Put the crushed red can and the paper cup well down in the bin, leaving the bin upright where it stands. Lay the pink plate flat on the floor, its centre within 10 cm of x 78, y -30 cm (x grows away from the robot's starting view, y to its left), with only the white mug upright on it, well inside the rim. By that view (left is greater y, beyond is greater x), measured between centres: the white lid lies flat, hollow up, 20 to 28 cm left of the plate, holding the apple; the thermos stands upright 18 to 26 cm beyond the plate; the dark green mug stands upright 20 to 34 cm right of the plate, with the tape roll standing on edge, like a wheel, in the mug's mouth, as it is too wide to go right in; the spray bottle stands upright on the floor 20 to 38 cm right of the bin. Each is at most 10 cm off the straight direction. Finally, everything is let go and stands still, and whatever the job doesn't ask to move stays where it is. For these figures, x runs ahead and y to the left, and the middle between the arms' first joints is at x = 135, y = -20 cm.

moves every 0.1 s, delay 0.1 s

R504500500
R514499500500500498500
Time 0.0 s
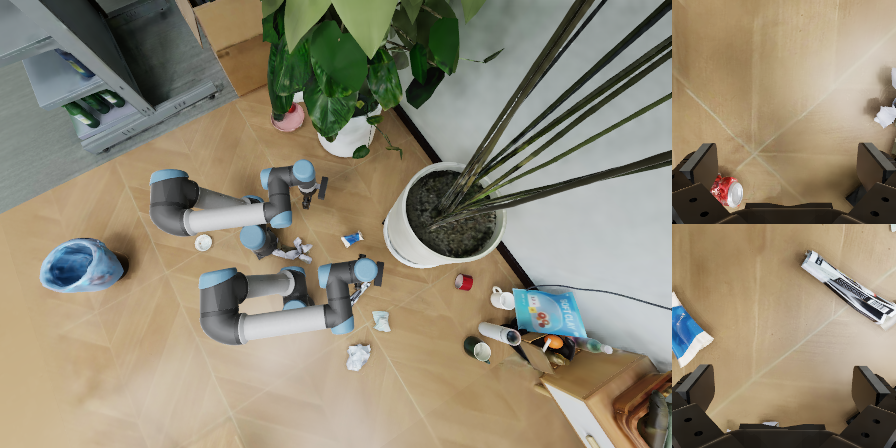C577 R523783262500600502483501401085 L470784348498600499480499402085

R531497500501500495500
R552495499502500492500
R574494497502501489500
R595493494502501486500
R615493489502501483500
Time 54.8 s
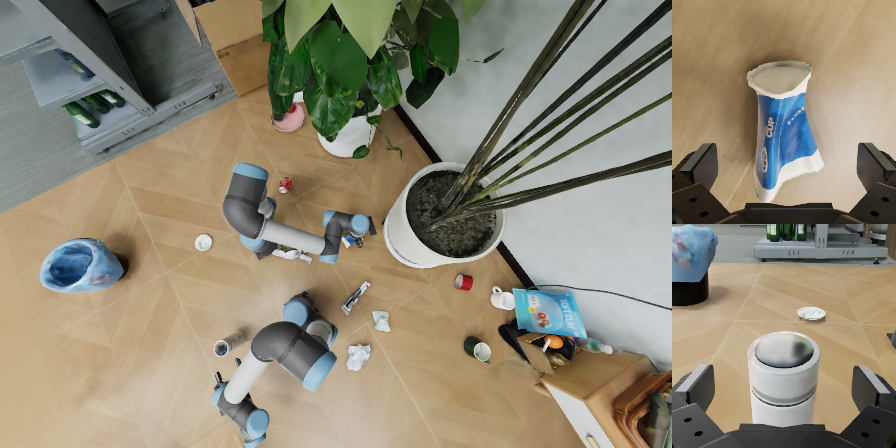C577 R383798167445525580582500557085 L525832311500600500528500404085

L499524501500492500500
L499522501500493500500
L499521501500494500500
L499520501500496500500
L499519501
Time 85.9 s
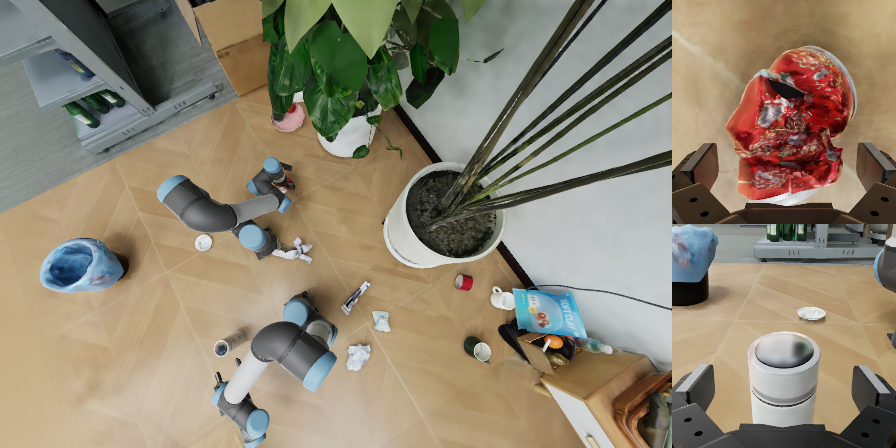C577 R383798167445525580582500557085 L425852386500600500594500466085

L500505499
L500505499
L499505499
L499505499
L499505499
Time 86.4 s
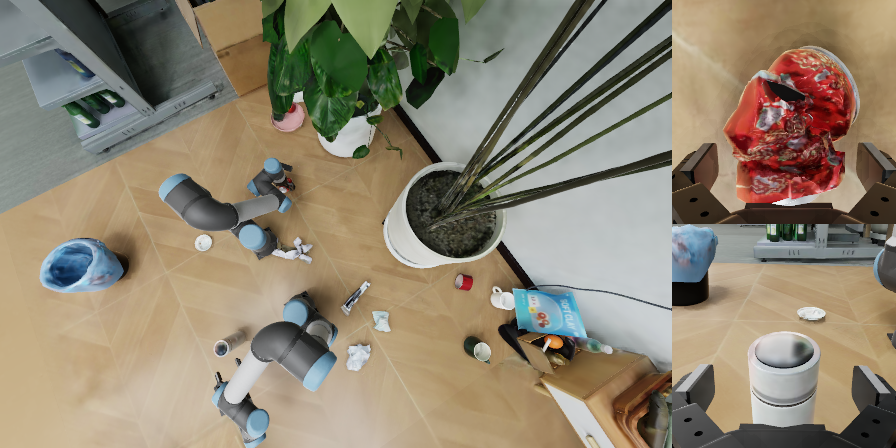C577 R383798167445525580582500557085 L425853386500600500594500466085

L499504499
L499503499
L499502499
L499502499
hold
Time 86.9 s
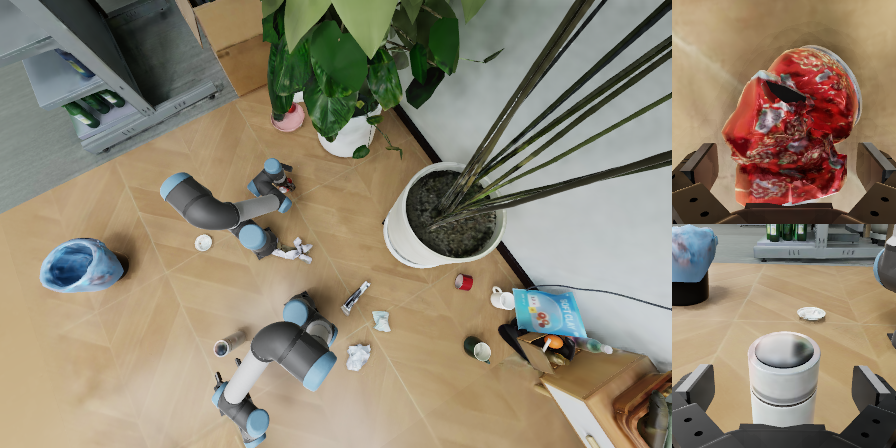C577 R383798167445525580582500557085 L425854386500600500594500466085

hold
L500500500500499500460
L500500500500499500460
L500500500500500500460
hold
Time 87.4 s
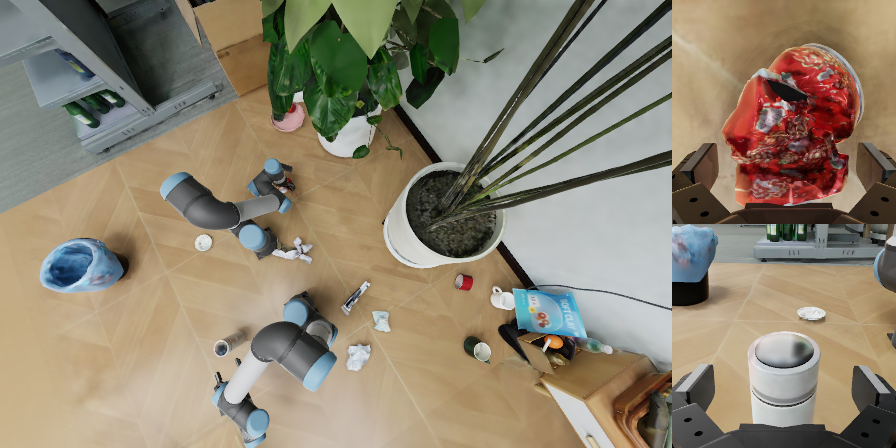C577 R383798167445525580582500557085 L425854386500600500594500466071

L500500500500500500460
L500500500500500500460
L500500500500500500460
L500500500500500500460
L500500500500500500460
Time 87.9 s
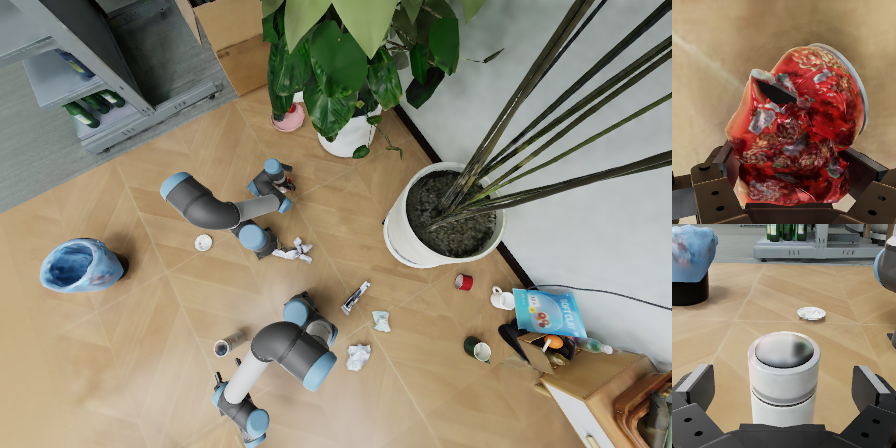C577 R383798167445525580582500557085 L425854386500600500594500466057

L500500500500500500460
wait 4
L499499499
L498498499
L493494498500498500490
L489490498500496500490
L479482496500492500490
L471475494500489500490
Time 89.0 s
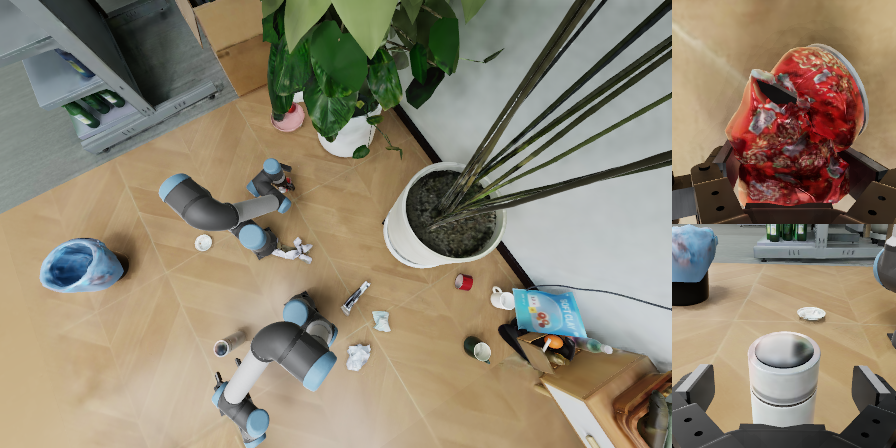C577 R383798167445525580582500557085 L424853385500600500595500468057

L459464491500485500490
L449456489500482500490
L441449487500479500490
L437445487500477500490
L435443486500477500490
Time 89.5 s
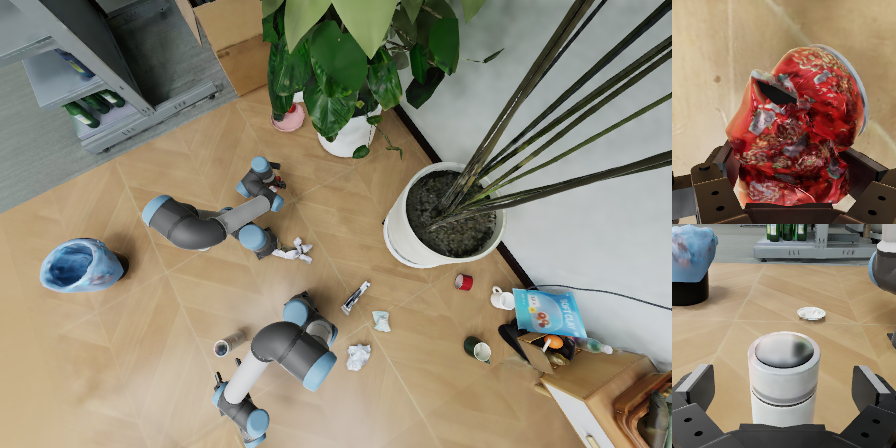C577 R383798167445525580582500557085 L409841382500600499599500485057

L434442486501476500490
L434441486501476500490
L434440485501476500490
L434440485501476500490
L433440485501476500490
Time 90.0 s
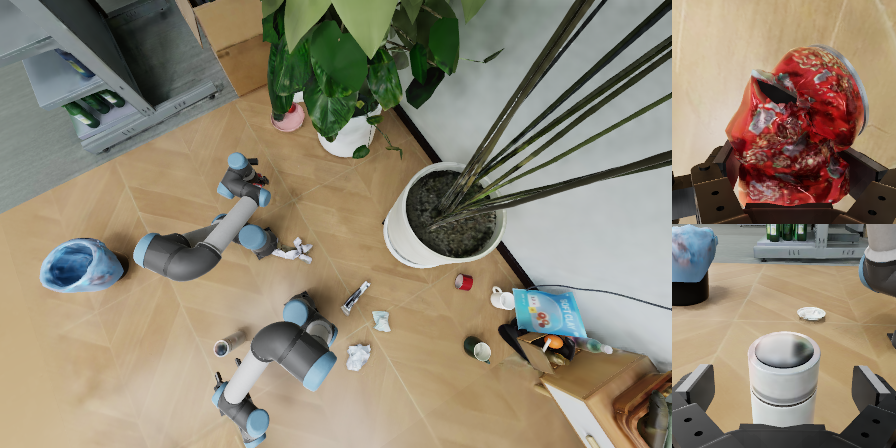C577 R383798167445525580582500557085 L390825378500600500600500510057

L433440485500476500490
L433440486500476500490
L433440486500476500490
L433440485501476500490
L449454489501482500490
